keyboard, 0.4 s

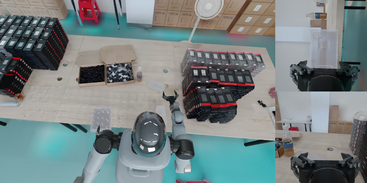R 307 1201 647, -8 25 97, 100 -1 9, 102. L -330 1356 339, 8 -1 100, 0 100 1, 102. Camera 1395, 1 88 47, 100 -1 0

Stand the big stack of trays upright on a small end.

L> a1 x40
